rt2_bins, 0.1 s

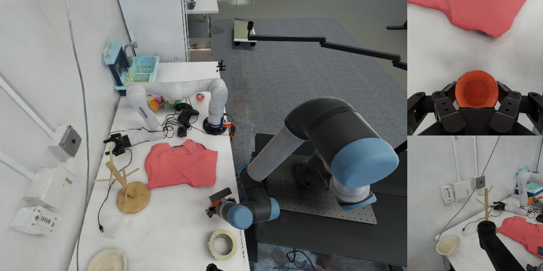R 465 105 59, 21 -44 -87, -91 -42 0, 52. Camera 538 414 1010, -2 -61 -80, -100 3 0

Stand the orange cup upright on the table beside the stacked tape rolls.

0 128 128 128 128 128 128 219
